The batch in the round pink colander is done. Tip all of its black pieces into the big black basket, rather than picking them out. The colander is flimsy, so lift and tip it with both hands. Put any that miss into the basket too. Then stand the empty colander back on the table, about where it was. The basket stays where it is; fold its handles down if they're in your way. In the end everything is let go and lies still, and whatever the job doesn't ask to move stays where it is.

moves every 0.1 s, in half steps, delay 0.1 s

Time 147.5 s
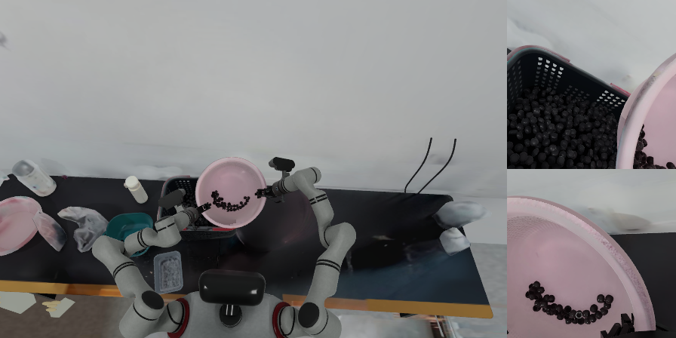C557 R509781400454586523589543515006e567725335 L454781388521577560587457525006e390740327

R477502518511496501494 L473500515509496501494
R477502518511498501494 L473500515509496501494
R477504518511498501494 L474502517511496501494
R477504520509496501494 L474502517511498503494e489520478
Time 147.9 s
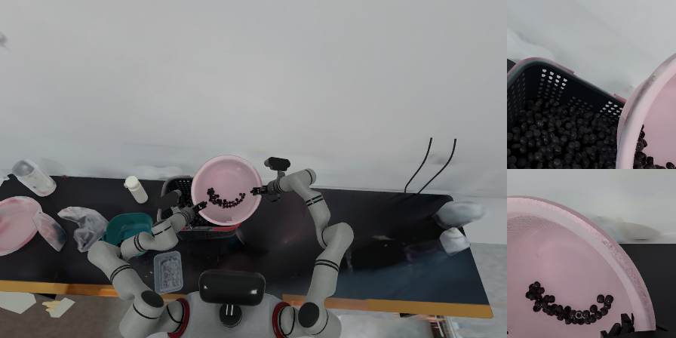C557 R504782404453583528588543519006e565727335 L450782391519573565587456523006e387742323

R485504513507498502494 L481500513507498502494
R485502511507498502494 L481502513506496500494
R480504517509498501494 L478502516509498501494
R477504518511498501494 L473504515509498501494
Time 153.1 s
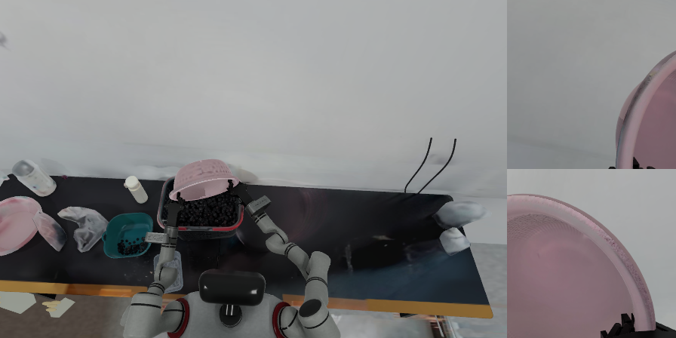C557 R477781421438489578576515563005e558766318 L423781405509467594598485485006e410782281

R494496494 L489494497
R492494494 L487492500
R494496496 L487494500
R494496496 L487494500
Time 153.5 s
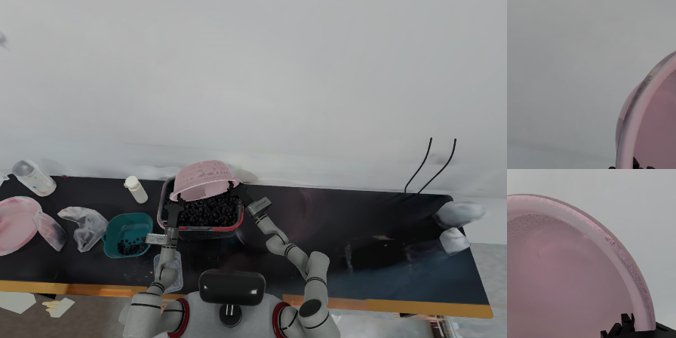C557 R477781420438487577576514563005e558766318 L424781404510465593598486484006e408781282

R494496496 L487494500
R495498497 L490496501
R497500497 L490498501
L492498501
L494500500
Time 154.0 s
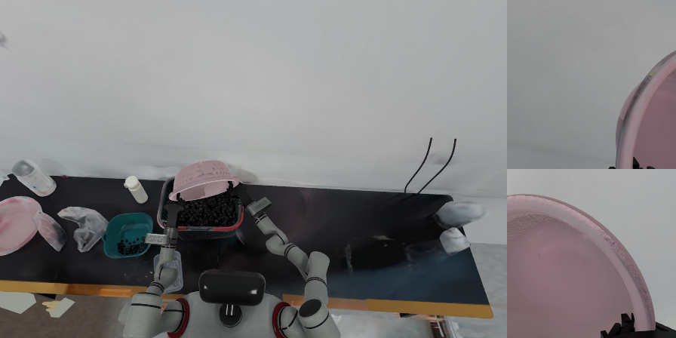C557 R477780420438487577576514564005e558766318 L423780404510464593598486484006e408781282

L494500500
L496500501
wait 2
R497502511489500497495 L494502513490500495494
R494504525479500494495 L491502524479500492494
R495502529476500491495 L492502526477500493494
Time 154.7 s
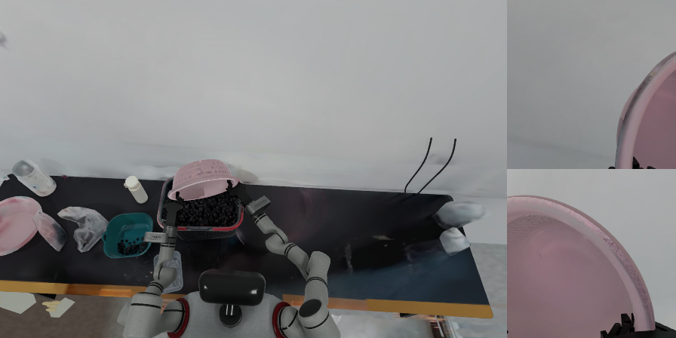C557 R476781421437491577576516563005e559765319 L422780406508469595597483486007e407781281

R495506529472500490495 L494506525472500492494
R497508528465500490495 L494508525468500494494
R498504520477500493495 L494506515478500497494
R499508515477500493495 L497508511477500495494
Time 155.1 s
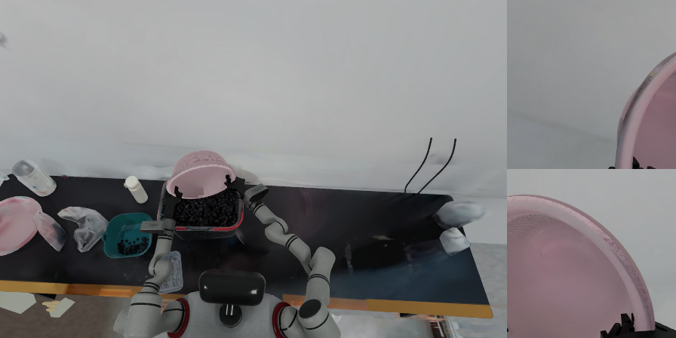C557 R474781426437511577577524559005e559762322 L420780412507488599596475490007e407781277

R499512517467502490495 L499512515468500492494
R498508513463502491495e468488519 L497510509465500489494
R500514506463500489495 L499516504463500489494
R504514501464500487495 L504518499463500491494
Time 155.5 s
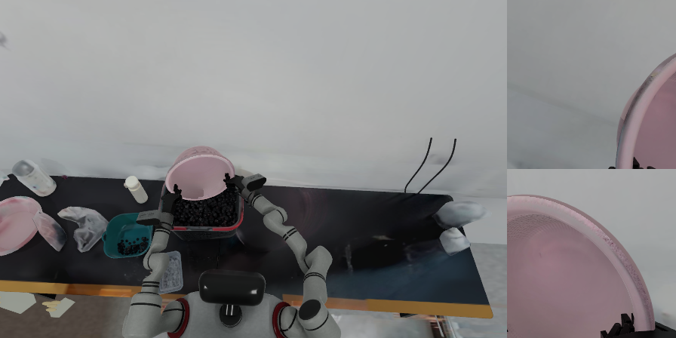C557 R473784428438531572579532553005e555760325 L419783414507509599594467496006e413783278

R508508499465500489495 L504514494464500493494
R510512491465500489495 L508516487464502493495
R510508484465500489495 L509514482465502495495
R515500482475500494495 L511508482474500498495e459486535
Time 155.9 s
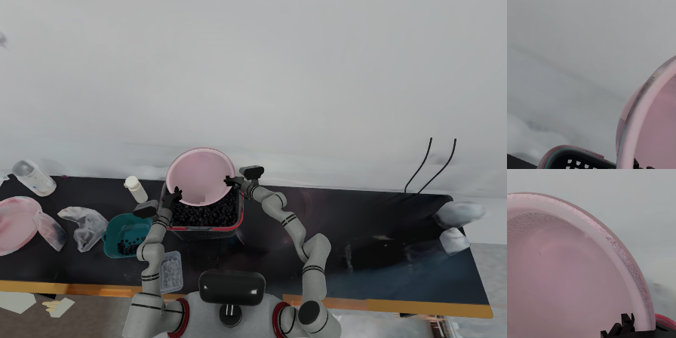C557 R474788426443557559582539542005e553748332 L421786411510537592590458507005e416783287

R520490483484500497495 L518498484485500501495e462488519
R524490484487500498495 L520500483489502504496
R524488484489500497495 L520498483488500502496
R524488484489502497495 L520498483488500502496
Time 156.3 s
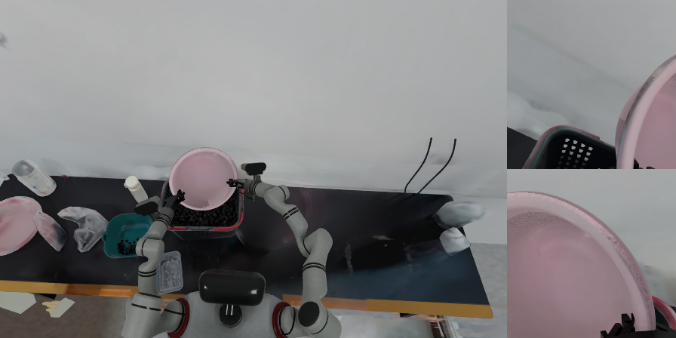C557 R478788423444563554583540539005e553743334 L424786408512545589590457510005e411781292

R524488484489500497495 L520498483488500502496e470484523
R515488489492500501495 L511500490492500503496e461482515
R515488489494502500495 L511498490493500504496
R520490485491502499495 L516500484490500501496
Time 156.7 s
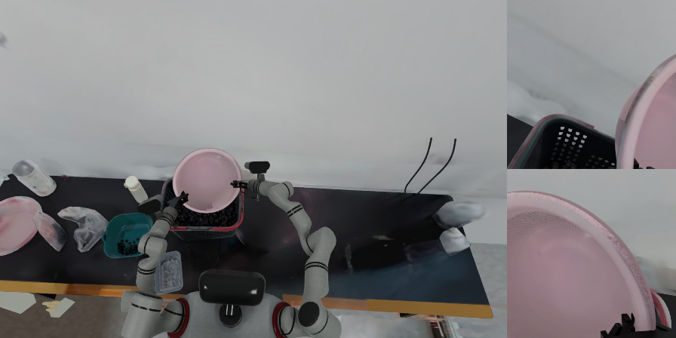C557 R483787420446568550584541536005e555740335 L429785405512551585589456513005e407779297

R525488486491500499495 L520498485490500501495
R525486486491500499495 L520498485492500501495e483484527
R523486486491500499495 L520498485492500501495e481482525
R522488484489502499495 L518498484490502501496
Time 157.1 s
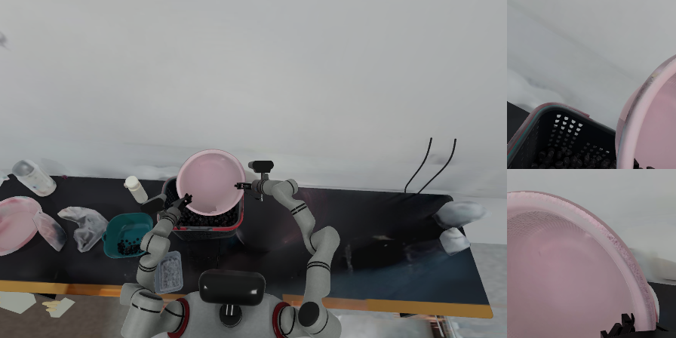C557 R487786416448572545585541533005e558738335 L433784402514556582588456516005e406776302

R524488484489502499495 L520498485490502501496
R520488489494502500495 L515498489492500501495
R520488489494502500495 L515498489492500501496
R520488485492500501495 L518500484492500501496
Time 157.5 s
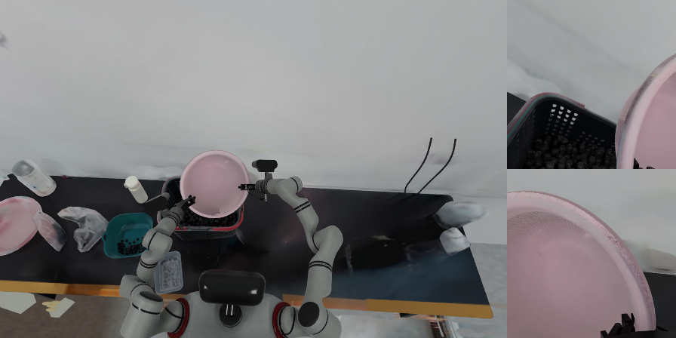C557 R492785413449576541586542530005e560736335 L437783399515561578588456518005e406774307

R524488484489502499495 L520498483492500501496
R524488484489502499495 L520498485490500501496e502482531
R522486484491502499495 L520498485490502501496e502480531
R522488484491502499495 L520498485490502501496
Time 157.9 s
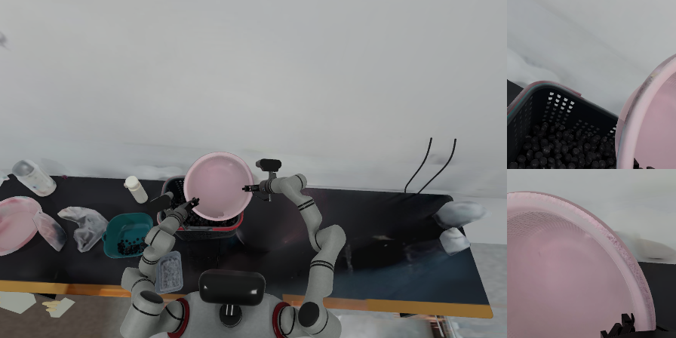C557 R496784410451579536587542526005e561733335 L442782396516565574587455520005e407771313

R524488484491502499495 L520500483489500499495
R519488487494502500495 L515500489492500501496
R519488487492502501495 L515500489494502500495
R520490485492502501495 L518500486492502501496
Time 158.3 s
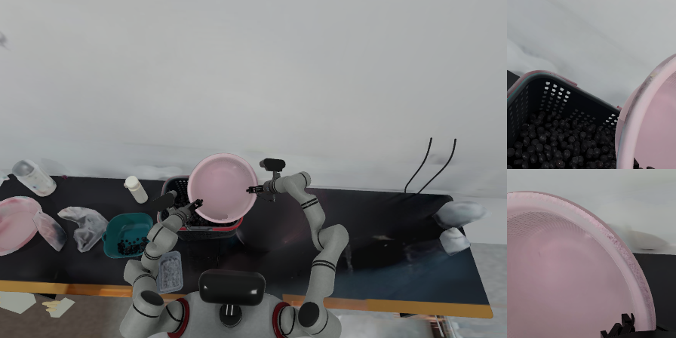C557 R501783406452582532588542523005e563731335 L446782393518569570587455522005e409768318

R522488484491502499495 L520500483489500499496
R522488484491502499495 L520500485489500499496
R522488484492502501495e502494499 L520500485492502501496e499478521
R523490482492502501495 L520500485492502501496e494476521
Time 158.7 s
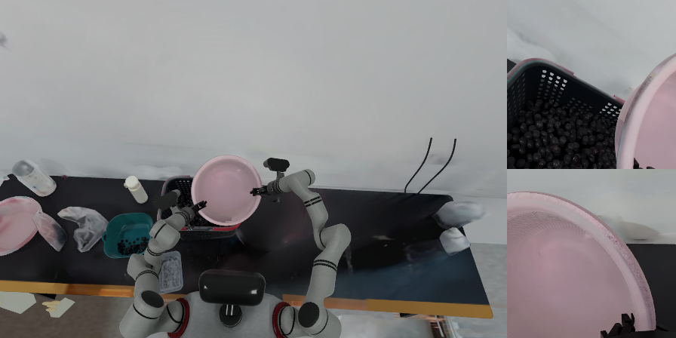C557 R505783403454585527589542519005e564729335 L451781390520573565586455524005e412765323

R522492482489502499495 L518500484490502501496
R518492486492502501495 L515500487492502501496
R516490486494502500495 L515500489494502502496
R522492482492504501495 L516502486492502501496e495478516
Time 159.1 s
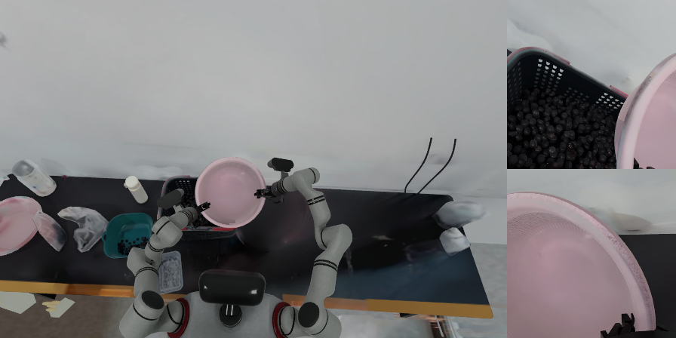C557 R509782400455586523589542516005e565728335 L455780388522577560586456525005e412761326

R523492482491504499495 L520502485490502501496e489472518
R522490482492504501495 L519500487492504501496
R523490482492502501495 L518502486492504501496
R523492480490502501495 L520502483492502501496
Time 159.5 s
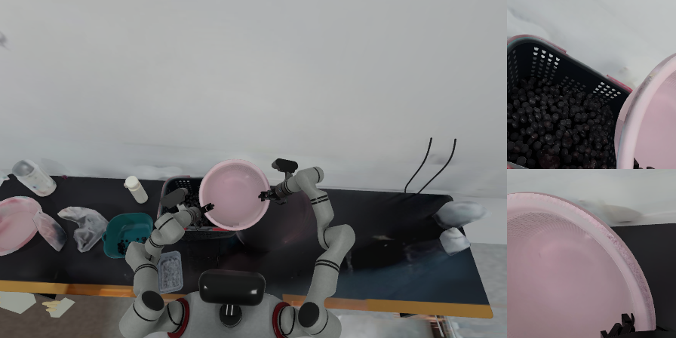C557 R514782396457588518590542512005e566727335 L459780385524580555586456526005e411757330

R523492482491504499495 L520502483490502501496e493472517
R518492486493504498495 L515502489492502501496e482468514
R516492486494502500495 L514502491494504502496
R520494483492504501495 L516504486494504502496
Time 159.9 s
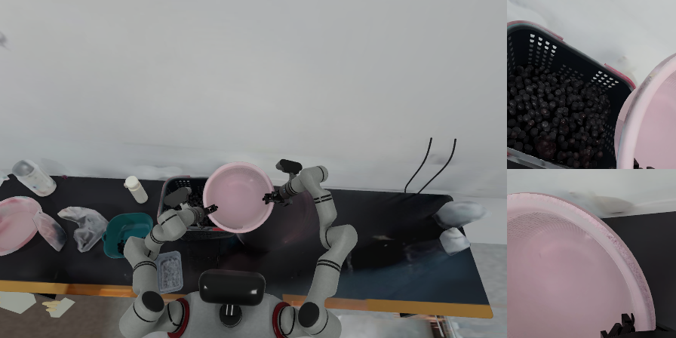C557 R518781392458590514591541508005e568725334 L463780382526583550586456528005e411752332

R523494480492504501495 L520504485492504503496
R523494480492504501496 L520506485492504501496e492472513
R523494480492504501496 L520506485492504501496e485468511
R521492480492504501496 L516504486492504503496
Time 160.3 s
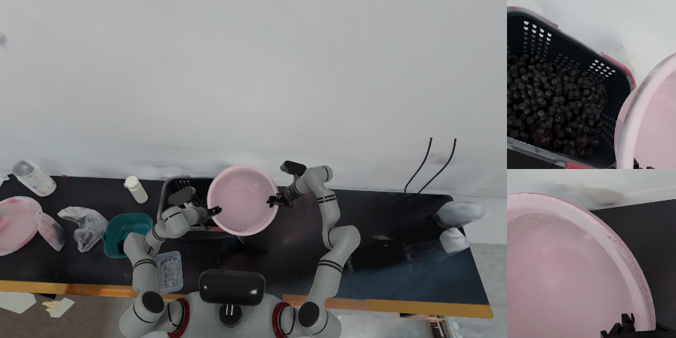C557 R523781388459591510591540503005e569725334 L467780380528585545586457528005e411749334

R523494480492504501496 L518504486492504503496
R516494486494504500495 L515504487494504502496
R518496484494504500495 L515508487492504503496e494478508
R521498480492504501496 L516508486492504503496e490474509
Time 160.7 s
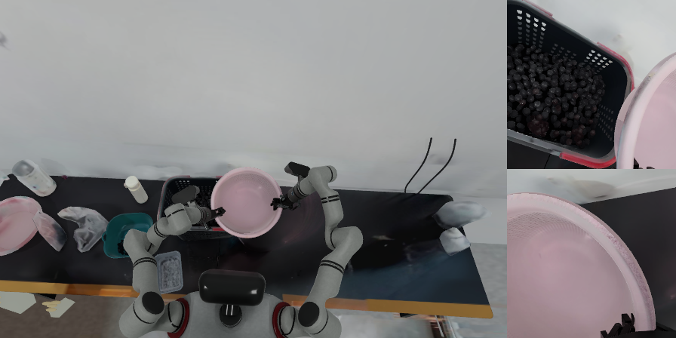C557 R526781385460592506592540499005e571724333 L471780377530587540586458528005e412746336

R521498480492504501496 L518508486492506503496
R521498480492506501495 L518508486492506503496
R523498480492506501496 L518508486492504501496
R522498478492506501495 L520510485494504500496e504486505
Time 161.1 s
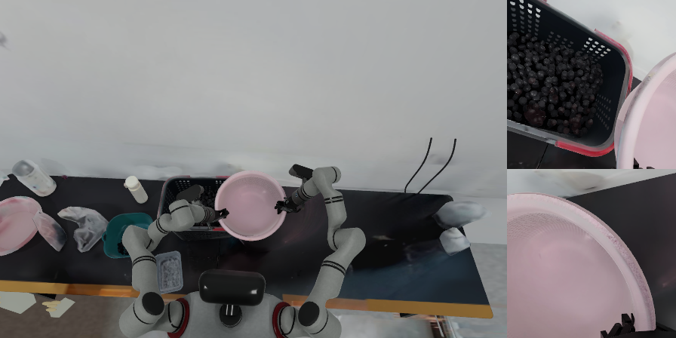C557 R531782381461592502592539494004e573724332 L475780375531589534587459528005e412742338

R522498478494504500496 L520510485494506502496e502484506
R516496484496504501495 L514506491495506504496
R516498484494504502495 L513508489494504502496
R517502482494506502495 L515512489494506502496
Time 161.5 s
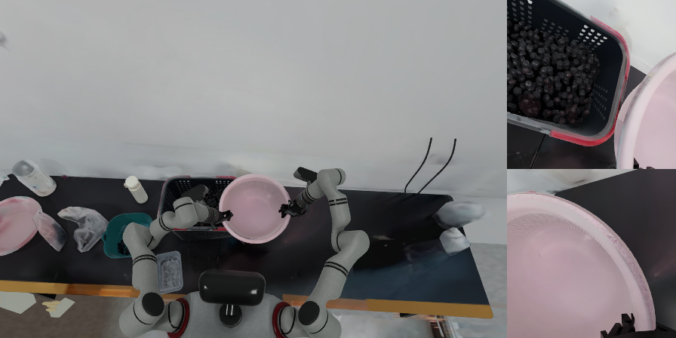C557 R535782377462592499592538490005e576725331 L479781373532590529587460528005e413740339

R520504479494506502495 L519514487494506502496
R520502479494506500495 L518514486494506502496
R520502479492506501495 L518514486494506502496
R520504479492506501495 L519514487494506502496e508492504
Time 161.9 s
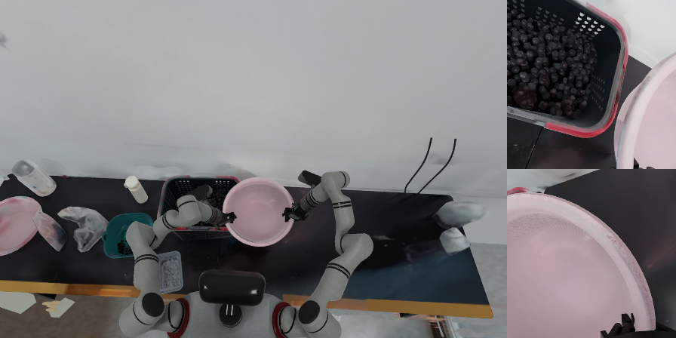C557 R538784373462592497592538485005e579726329 L482782371534591524588460527005e415740339

R522504478494506502495 L519514487494508502496e508492506
R516500484496504501495e521494487 L513510489494506502496
R516504484496504501495e521492487 L513514489497506503496
R516506484496506501496 L516518491497506503496
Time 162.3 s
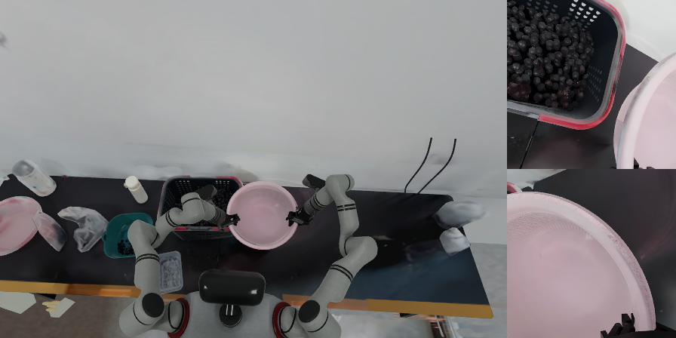C557 R542785369461592494591537481004e582727326 L486784369535592519589461525005e417739340

R517510482494508502496 L515522489497506503496
R517510482494508502496 L515522489495506504496
R517508480496508501496 L516522491495508504496
R517508480496506501496 L515520489496508501496
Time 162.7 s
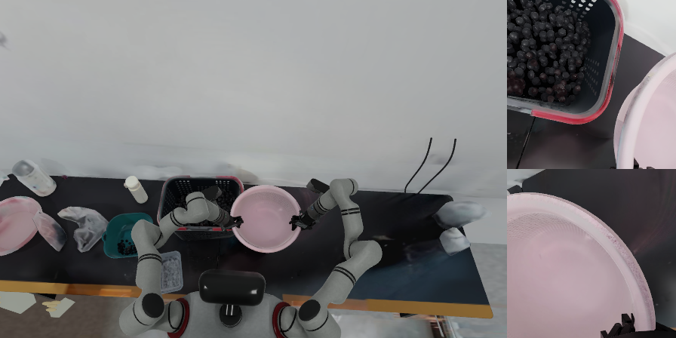C557 R545788365461592492590536476004e586729323 L489786367535593515590462523005e419740340

R517510480496506501496 L515520487496508501496
R514506485496506501496 L513518489497506503496
R515510487496506501496e518494484 L511520490497504503496
R513512487498506501496e519496481 L512524492499506503496
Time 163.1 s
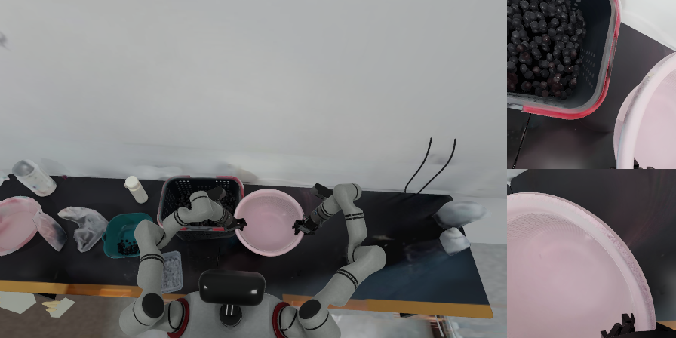C557 R548791361461592491589535472004e589731320 L492789365536593511591463521005e421741340

R514514485498506501496 L512528492499508503496
R514516485498506501496 L512528492497508503496
R514516485498506501496 L512528492497506503496
R514516485498506501496 L512528492499506503496
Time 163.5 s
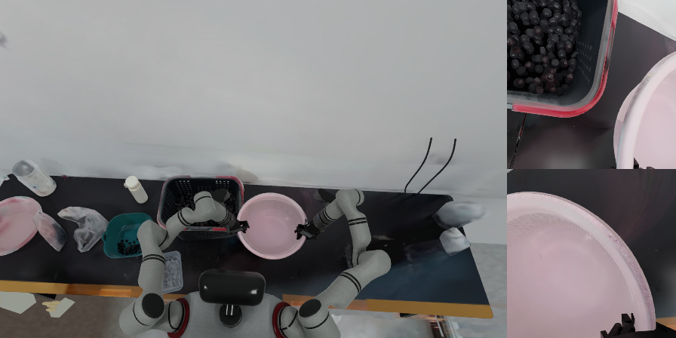C557 R551794358461591491588535468004e593732316 L495793364536593507591463518005e423742340

R514518485497508503496 L512528492499506503496
R509512489499506503496 L508524493499506503496
R508514491498506501496 L506526494499506504496
R508518491 L506530494499506504496
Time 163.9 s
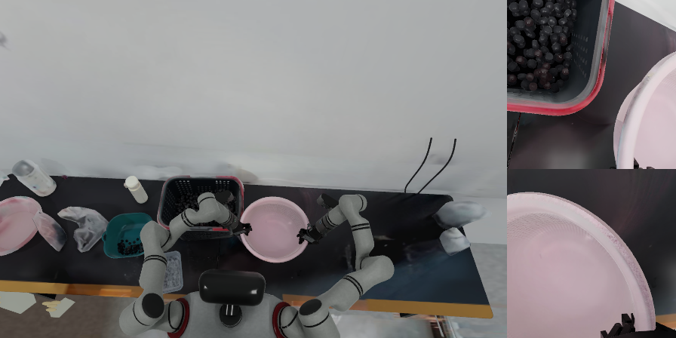C557 R553798355460591491587534464004e595734313 L497797363536593505592463515005e425744339

R507522489499504503496 L506532492499506504496
R507522489499506503496 L506534492
R507522489 L506534494501506502496
R507522489500506500496 L506534494501506502496
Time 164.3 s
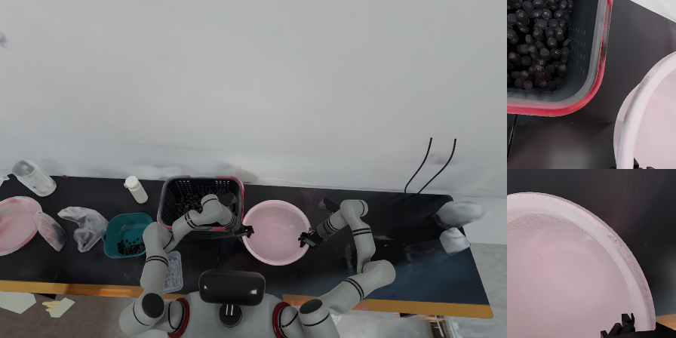C557 R555803352459591491586534461004e597737310 L499802362536593503592464513005e426746339

R507522489 L506534494499506503496
R506518492499504503496 L506528494
R505518496 L504528492
R505522496500504500496 L504532494501504504496
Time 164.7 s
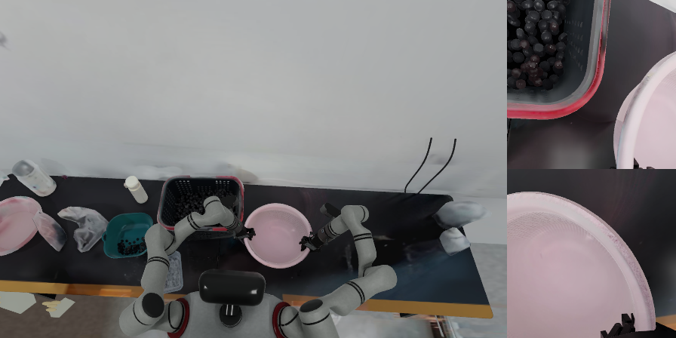C557 R556808350459591491585534459004e598740306 L501806362536593501593464511005e427748338

R504526494 L504536494
R504526492501504502496 L502536493
R504526492 L502536493501504502496
R504524494499504503496 L504536494
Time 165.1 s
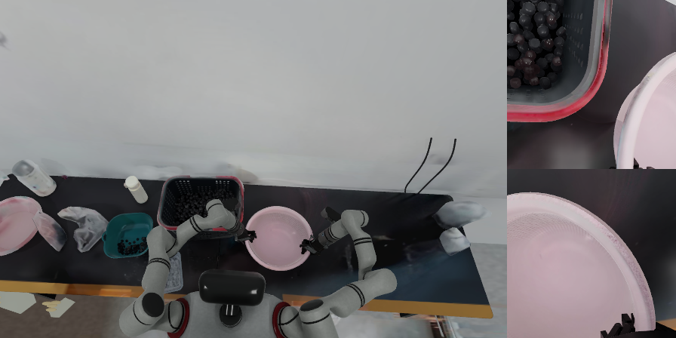C557 R557813349459591492584534458004e598742304 L502812361536593501593464509005e428751336

R504524494 L504536494501504504496
R503520495 L503528495
R501520497 L501530496
R501524497500502500496 L501534496
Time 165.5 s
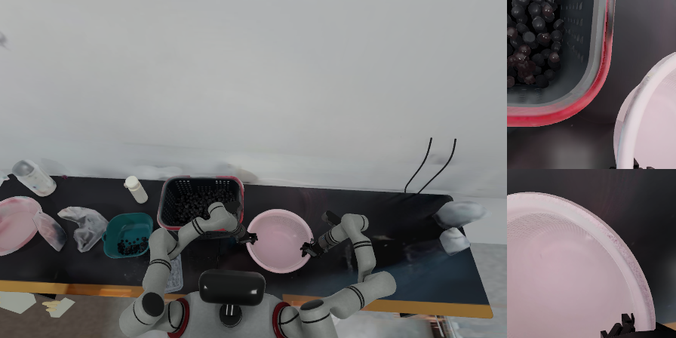C557 R558818347459591492583534457004e598745302 L504817360536593500593464508005e429753335

R503526495 L500536494
R503526497 L500536494501504502496
R501526497 L501536496
R501524497 L500534494
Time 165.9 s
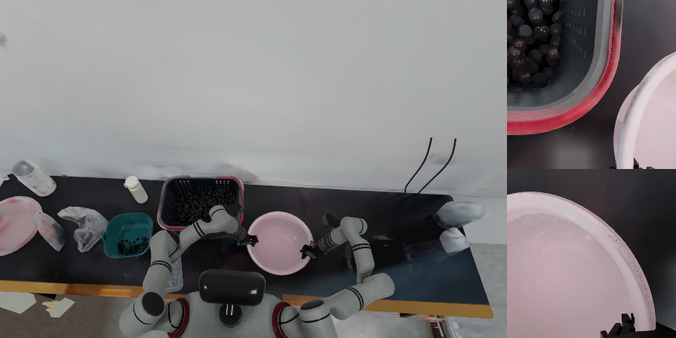C557 R559824346459591493583534456004e598747301 L504823360536593500593464508005e429756334

R503522497501502502496 L502532493
R503520497 L500530494
R500512500 L498522494
R501510502 L499520496e499494504
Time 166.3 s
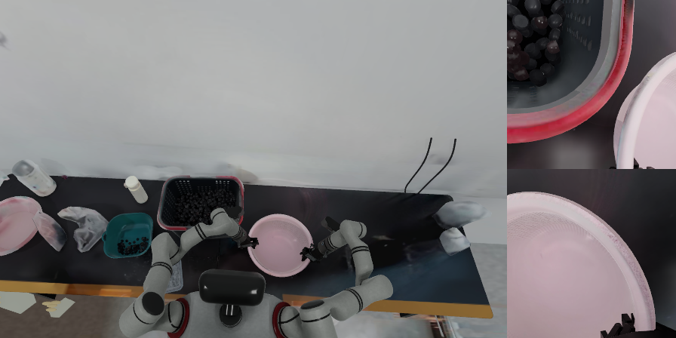C557 R560828346459591493583534456004e597749300 L505827359536593500593464507005e430757332

R501512502 L499522498e499492504
R499512503 L497520497
R499510503 L497520497
R498510501 L497520497
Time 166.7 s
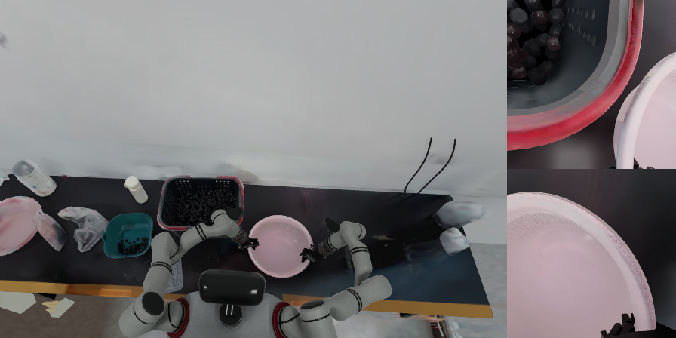C557 R560831346459591493583534456004e596751300 L505830359536593500593464508005e429757333

R498510501 L497518497
R498508501 L499516496
R500508500 L499516496
R500508500 L499516496e499492504
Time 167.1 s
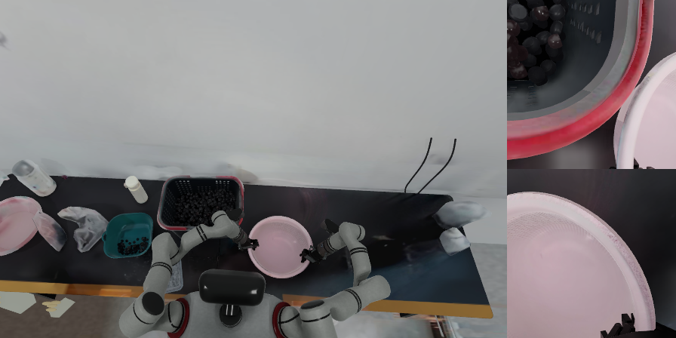C557 R560834345459591493583534456004e596752300 L505832359536593500593464508005e430758332

R500508500 L499516496e498492507
R499506503 L497514497
R499502503 L497512497
R499504503 L497514497
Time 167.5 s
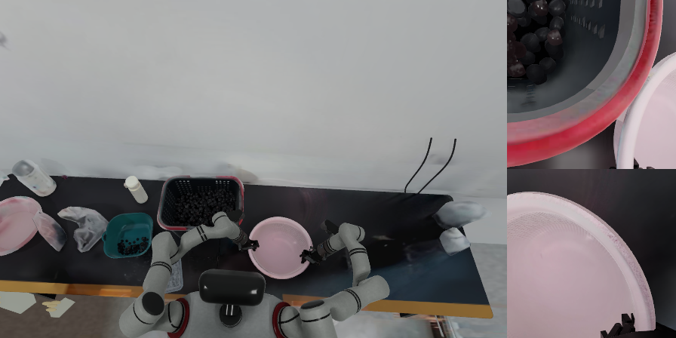C557 R560835345459591493583534456004e595752300 L506834359536593500593464508005e429757333

R499506503 L497516497
R498508501 L498518494
R500508500 L497518492
R500508500 L497516492e502492506
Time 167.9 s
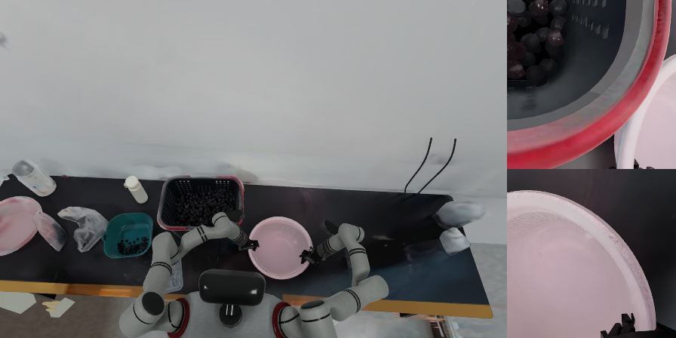C557 R560837345459591493583534456004e595753300 L506836360536593500593464508005e429757332

R500504500 L497512492e502492506
L497508492
L497506492
L497506492
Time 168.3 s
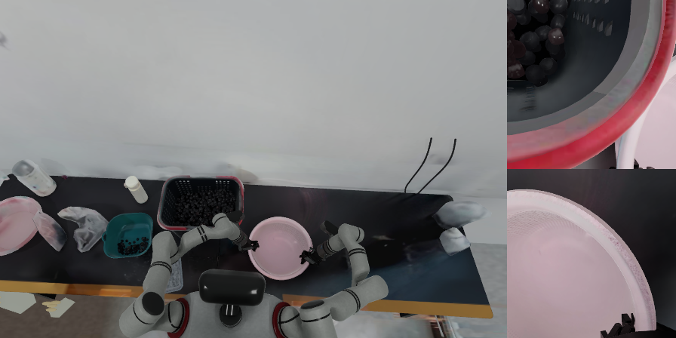C557 R560837345458591493583535456004e595753300 L506837359536593500593464508005e429757333

L497506492
L497506492
L498506494
L498504494
L498504494
L498504494
L498504494
L498504494
L498504494
R501500502500502500540 L498504494499502503540
R501500502500502500540 L498504494499502503540
R501500496497498499537 L503500503502500499537
R499500492497498499517 L503498508502500499518
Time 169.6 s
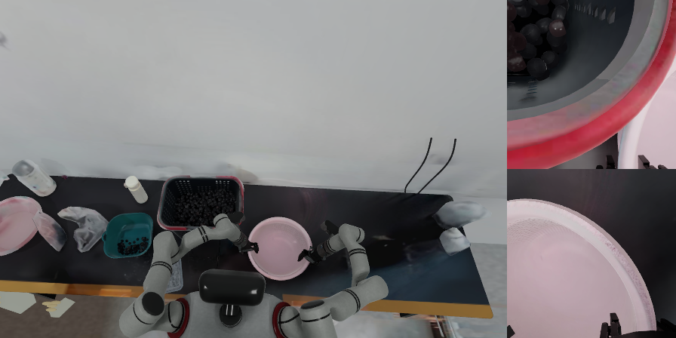C557 R560837346458591494582535455038e595753300 L505838358534594499594466506038e430757333

R499500496500498500506 L501498504502500499506
hold
hold
L497502503
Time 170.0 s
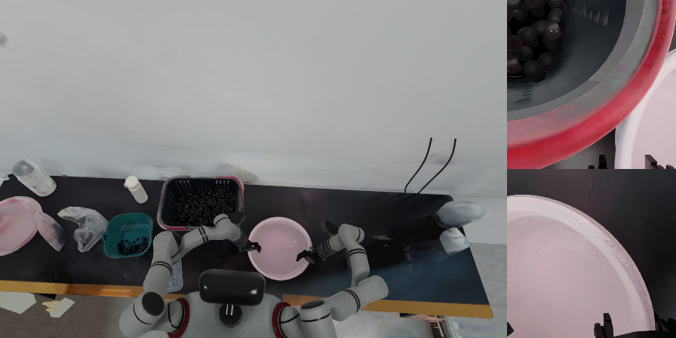C557 R560838346458591494583535455049e595753300 L506837358535594499594465506049e430757333

R504488501 L494490502
R507476502 L492478503
R509470503 L492470501
R509470503 L492470501
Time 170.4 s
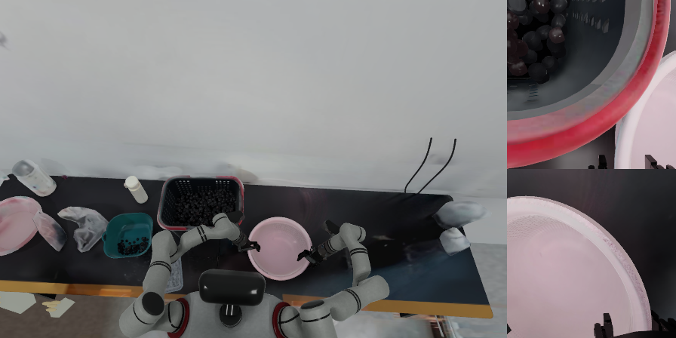C557 R561835345458591493582535455049e596752300 L505835358535594500594465506049e429756333

R507480502 L496480499
R508480504 L496480501
R508476504 L496474499
R510470505 L494468500
